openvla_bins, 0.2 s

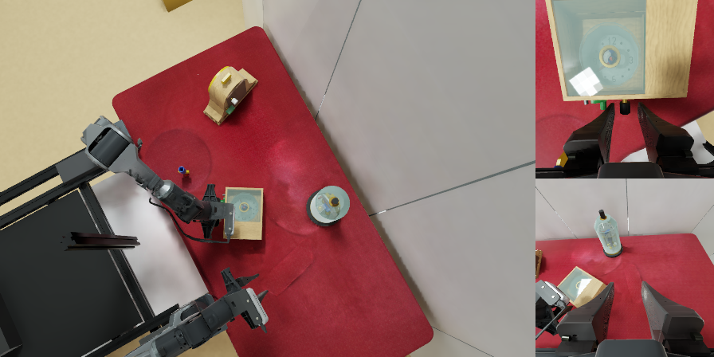R -23 283 1108, 64 -28 72, 49 86 -10, 41. L -159 110 1328, 24 15 96, -4 99 -14, 36. Camera 1397, 0 -16 -99

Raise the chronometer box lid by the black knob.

128 128 128 128 128 128 108 128 128 128 128 128 128 92
